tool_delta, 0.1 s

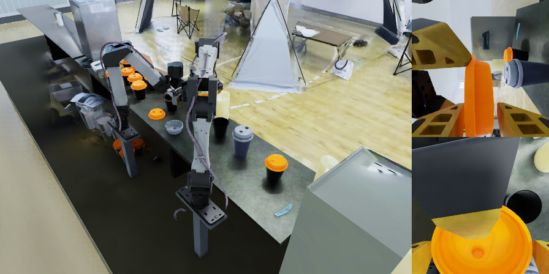R -12 611 1061, -14 97 20, 87 2 49, 88. L -29 631 1082, 61 1 -79, -2 100 0, 28. Camera 852, 0 62 79, 100 0 0

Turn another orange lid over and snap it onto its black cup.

R500500500500500500498 L498497502501500501495
